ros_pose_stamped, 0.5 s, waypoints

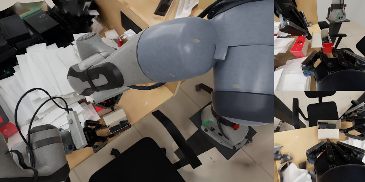R 302 -82 66, -37 8 -93, 15 99 2, 1. L 236 -18 35, -16 -85 -51, -98 18 0, 43. Camera -7 18 810, 38 -29 -88, -59 -80 1
right_pose: {position: {x: 0.3021, y: -0.0821, z: 0.0660}, orientation: {x: -0.070, y: -0.979, z: -0.025, w: 0.190}}
right_gripper: {position: 0.0007}
left_pose: {position: {x: 0.2365, y: -0.0177, z: 0.0347}, orientation: {x: 0.555, y: -0.667, z: 0.318, w: 0.382}}
left_gripper: {position: 0.0432}

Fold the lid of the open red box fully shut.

right_pose: {position: {x: 0.3023, y: -0.0815, z: 0.0555}, orientation: {x: -0.068, y: -0.979, z: -0.013, w: 0.192}}
right_gripper: {position: 0.0003}
left_pose: {position: {x: 0.2346, y: -0.0179, z: 0.0351}, orientation: {x: 0.555, y: -0.665, z: 0.318, w: 0.385}}
left_gripper: {position: 0.0433}
